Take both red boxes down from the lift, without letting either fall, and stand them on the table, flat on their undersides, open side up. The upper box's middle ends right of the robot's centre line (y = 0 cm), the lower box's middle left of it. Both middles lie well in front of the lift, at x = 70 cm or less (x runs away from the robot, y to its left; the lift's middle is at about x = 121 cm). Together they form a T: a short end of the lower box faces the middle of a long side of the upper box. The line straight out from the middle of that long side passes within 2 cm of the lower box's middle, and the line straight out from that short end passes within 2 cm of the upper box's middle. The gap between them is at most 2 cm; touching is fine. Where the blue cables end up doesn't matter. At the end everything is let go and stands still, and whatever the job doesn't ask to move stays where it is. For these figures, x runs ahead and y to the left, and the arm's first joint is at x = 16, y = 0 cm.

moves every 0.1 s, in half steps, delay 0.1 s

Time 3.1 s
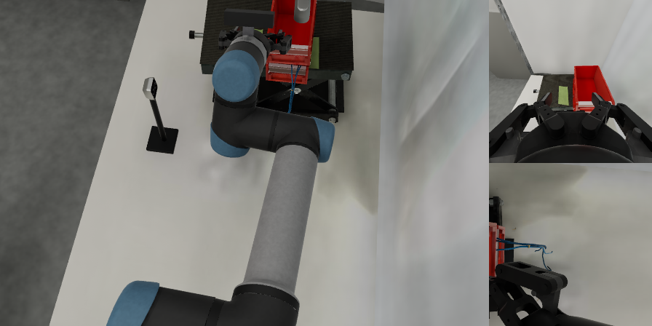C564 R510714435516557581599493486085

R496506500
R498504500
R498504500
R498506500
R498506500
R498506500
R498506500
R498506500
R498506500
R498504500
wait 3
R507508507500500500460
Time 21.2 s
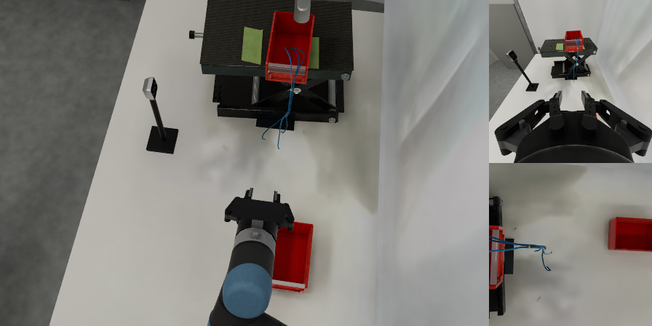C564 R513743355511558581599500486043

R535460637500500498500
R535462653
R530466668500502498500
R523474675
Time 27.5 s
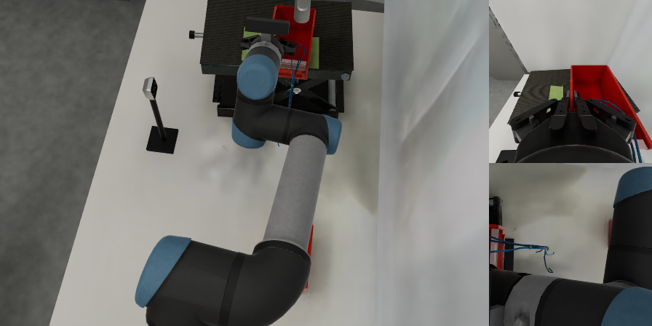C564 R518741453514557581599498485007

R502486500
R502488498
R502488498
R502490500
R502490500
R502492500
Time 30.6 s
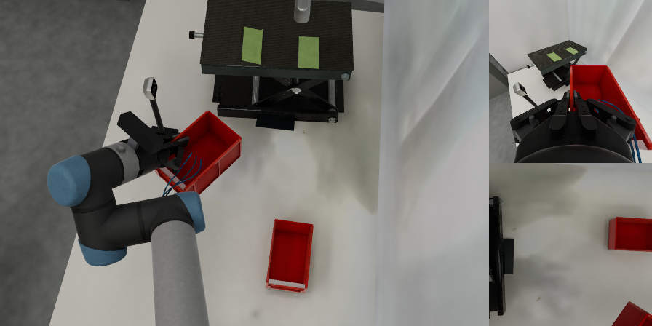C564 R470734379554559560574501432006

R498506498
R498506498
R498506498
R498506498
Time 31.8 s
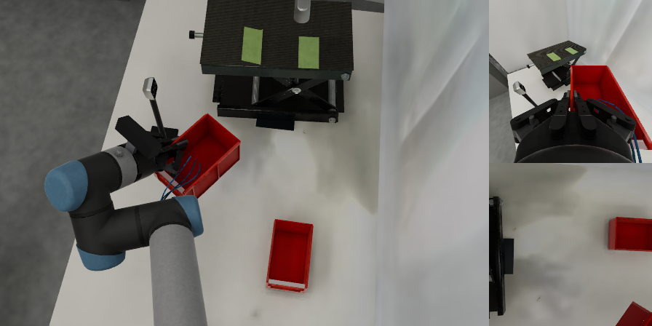C564 R469735378555559560574500432006

R502506500498502502494
R504520502498506504494
R506540501497512506494
R512558501495518509494
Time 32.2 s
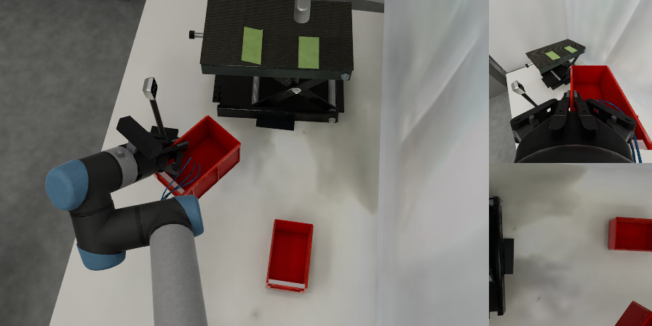C564 R470737378555560558572501431006

R516576498493524509494
R522590496493530511494
R523602493495536509494
R529608487495542509494
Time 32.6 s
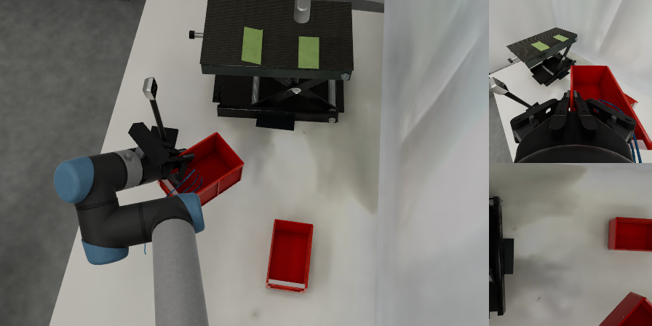C564 R472751377559565547561502421006

R530614483495544507494
R532614476494546505494
R531614472496546500494
R533610466498546498494
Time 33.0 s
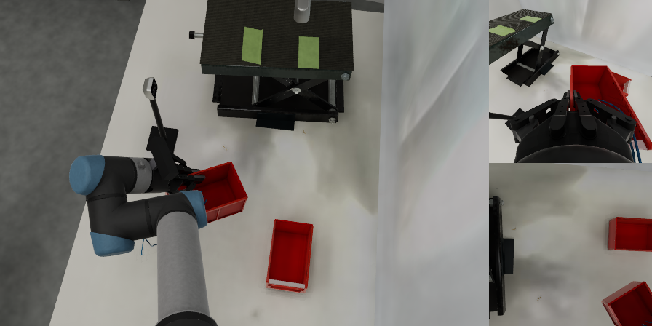C564 R477771373567569527537500407006

R534606464499544494494
R534600462499542492494
R532590460501540490494
R530580461501536490494
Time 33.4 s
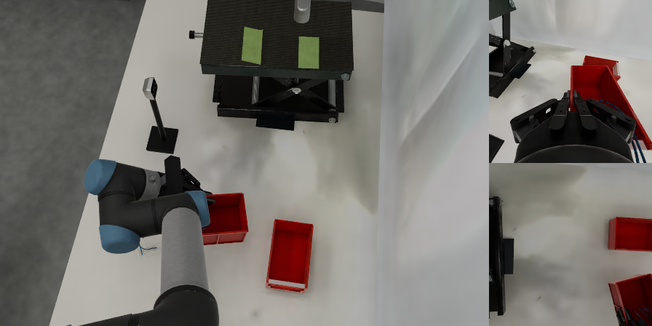C564 R482790366574567507511499401006

R526568463503532488494
R525558469501526488494
R519546474501522490494
R516534482501516494494
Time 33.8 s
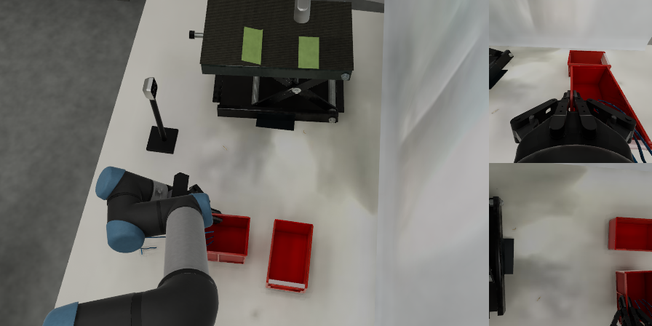C564 R486802359579561493492499400006

R511520489502510496494
R508510497
R504504500
R504502500
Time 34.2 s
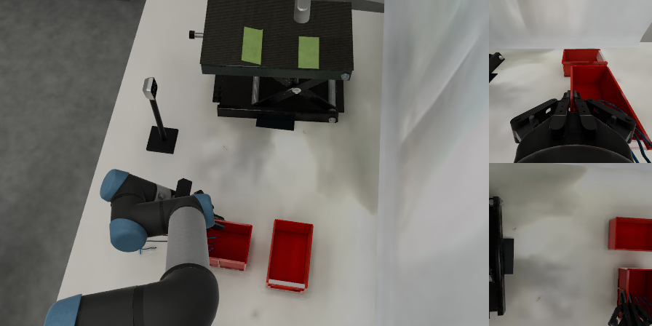C564 R488805357580559489486500401006

hold
hold
hold
hold
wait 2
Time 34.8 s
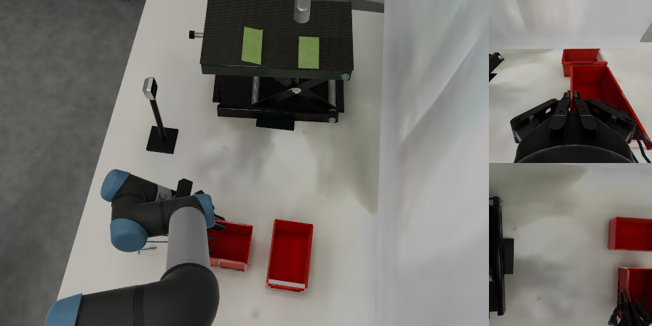C564 R488806357580559489486500401006

hold
hold
hold
hold
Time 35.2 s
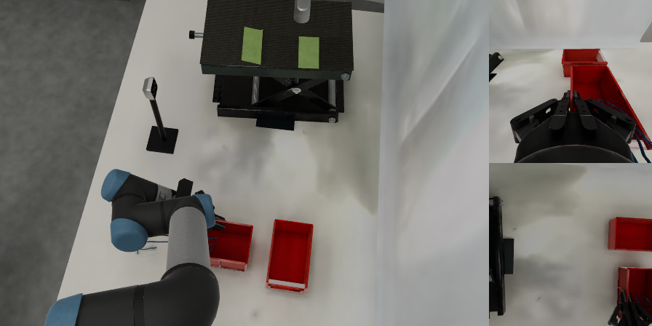C564 R488806357580559489486500401006

hold
hold
hold
hold
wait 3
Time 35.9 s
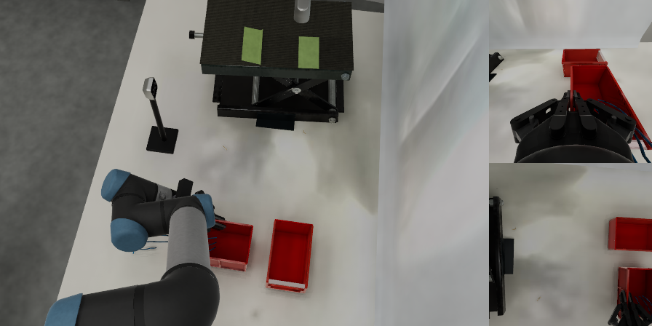C564 R488806357580559489486500401006

hold
hold
hold
hold
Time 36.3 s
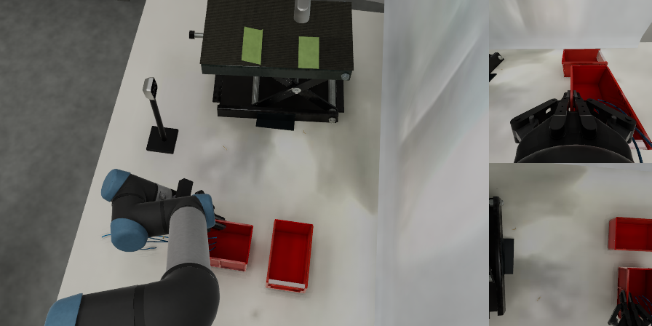C564 R488806357580559489486500401006

hold
hold
hold
hold
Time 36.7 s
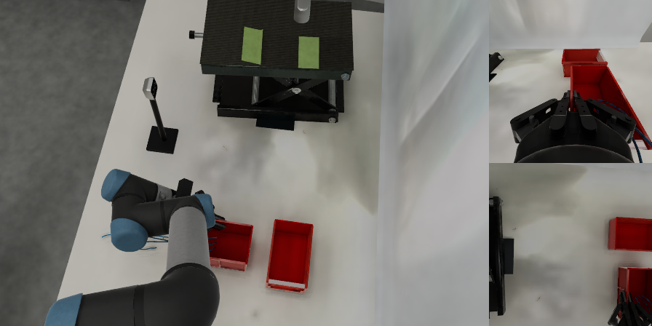C564 R488806357580559489486500401006

R510504499
R518508498
R524510495
R522510496
R519508494
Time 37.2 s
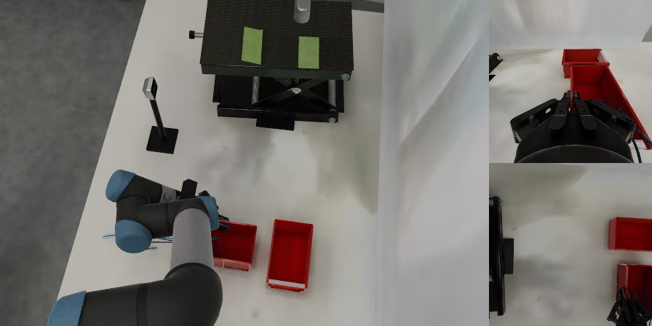C564 R491807357580559489486501401006

R517508494
R515508492
R515506494
R513506495500500498494
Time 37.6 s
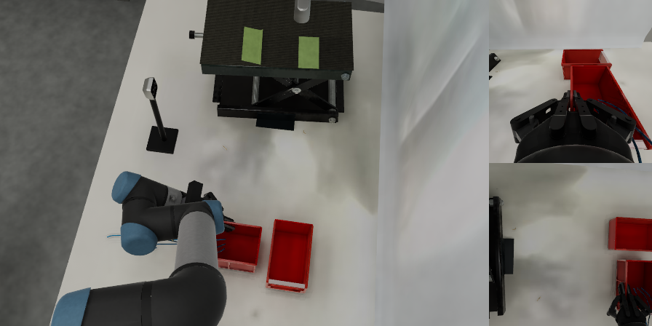C564 R494808357580559489486501401006

R513506495
R511506493
R509506493
R508504495
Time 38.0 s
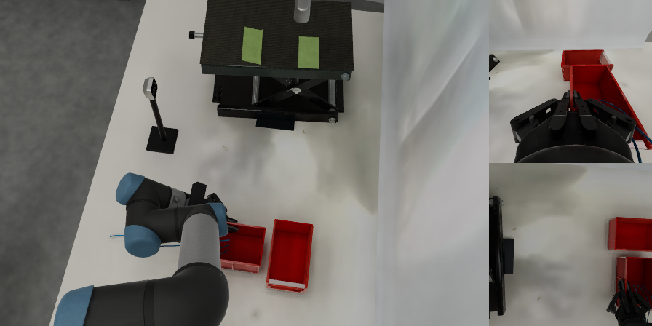C564 R496809356580559489486501401006

R508504495
R506506495
R504508496
R504506496
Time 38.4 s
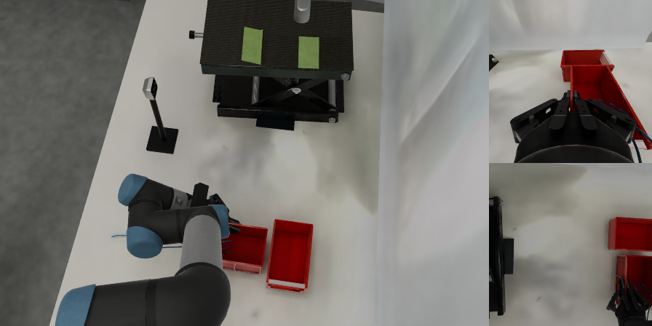C564 R497809356580559489486501401006

R504506496
R504506496
R502506496
R502506496
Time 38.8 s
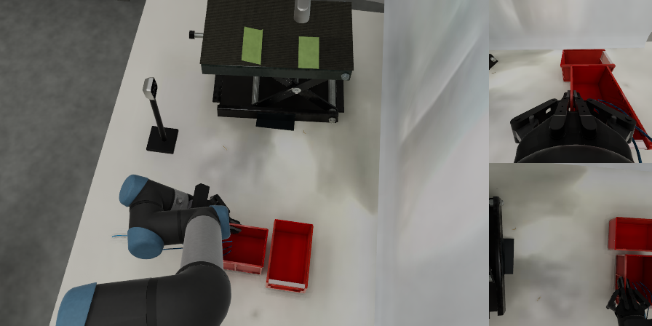C564 R498810356580559489486501401006

R502508496
R504508496
R504508496
R504506496
